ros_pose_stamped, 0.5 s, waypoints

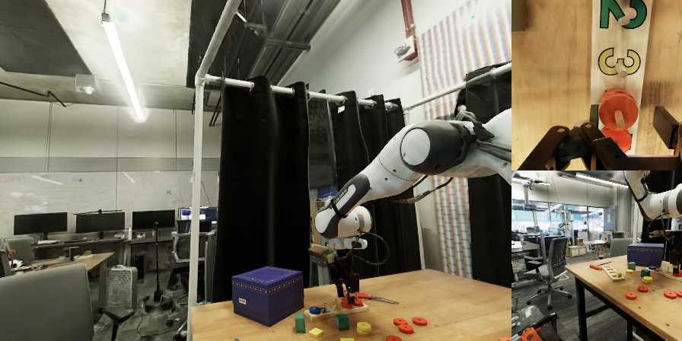R 682 -135 38, 1 0 -100, 99 -14 1, 53. Camera -44 499 369, 91 -40 14, -40 -92 -5
pose: {position: {x: 0.6816, y: -0.1348, z: 0.0382}, orientation: {x: 0.756, y: 0.655, z: 0.003, w: 0.003}}
gripper: {position: 0.0532}

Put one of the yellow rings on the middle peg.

pose: {position: {x: 0.6339, y: -0.1114, z: 0.1019}, orientation: {x: 0.755, y: 0.655, z: -0.001, w: -0.003}}
